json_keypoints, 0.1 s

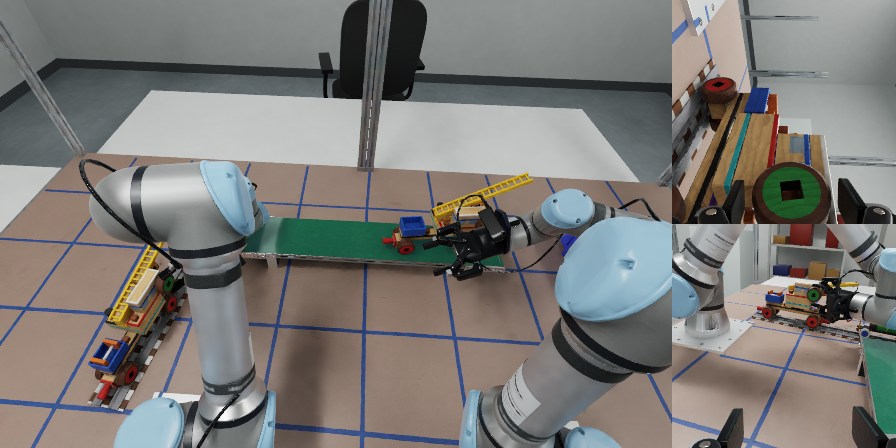R 404 -147 221, -21 93 -31, 97 25 8, 72. L 342 499 144, -80 60 -5, -6 1 100, 66. Camera -110 57 897, 67 3 -74, 6 -100 1
{"right": {"points": [429.1, -258.1, 258.6, 359.0, -158.3, 218.0, 448.1, -135.5, 224.9]}, "left": {"points": [437.6, 427.5, 150.9, 339.2, 499.8, 187.4, 344.1, 498.7, 101.5]}}

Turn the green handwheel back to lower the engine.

{"right": {"points": [429.2, -258.4, 258.6, 359.1, -158.6, 217.9, 448.1, -135.8, 224.9]}, "left": {"points": [441.8, 424.7, 151.8, 343.0, 496.9, 192.8, 348.4, 495.7, 98.0]}}
